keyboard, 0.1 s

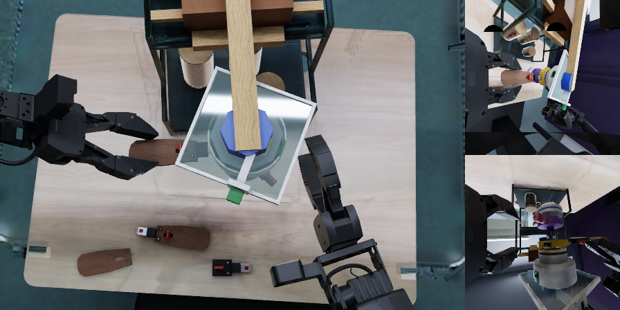R 128 950 208, -27 14 95, 2 -99 15, 80. L -134 909 193, 80 59 -5, 5 -15 -99, 45. Camera 1206, 0 98 20, 100 0 0

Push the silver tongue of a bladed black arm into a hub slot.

L> d2 x14
